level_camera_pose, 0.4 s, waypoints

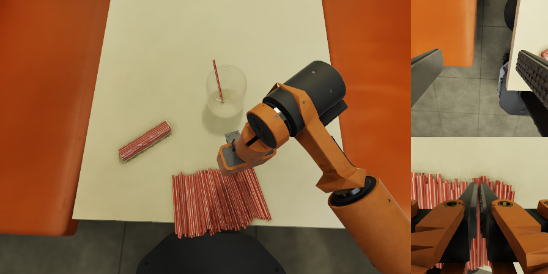R 43 613 152, -4 99 11, 95 1 31, 2. L -407 414 247, -3 100 0, 100 3 -3, 73. Camera 639, -3 94 34, 100 3 0
R511653288496599511595501531002 L398603312497600500600503497073

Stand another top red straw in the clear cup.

R511652287487592538595501531001
